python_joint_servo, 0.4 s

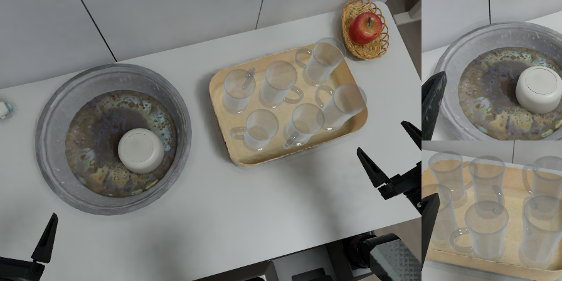R joints 0 46 -44 5 13 -2, 221 -296 284, 96 23 -16, 23 -97 0, 91. L joints 20 63 -72 30 -42 16, 255 305 318, 87 -40 -30, -42 -91 0, 91. Camera 166 31 839, 24 -7 -97, -27 -96 0
right.servo_j([0.005, 0.806, -0.770, 0.087, 0.232, -0.027])
right.gripper.move(0.091)
left.servo_j([0.354, 1.097, -1.257, 0.527, -0.732, 0.276])
left.gripper.move(0.091)

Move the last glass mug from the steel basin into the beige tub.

right.servo_j([0.000, 0.794, -0.758, 0.068, 0.252, -0.030])
right.gripper.move(0.092)
left.gripper.move(0.092)
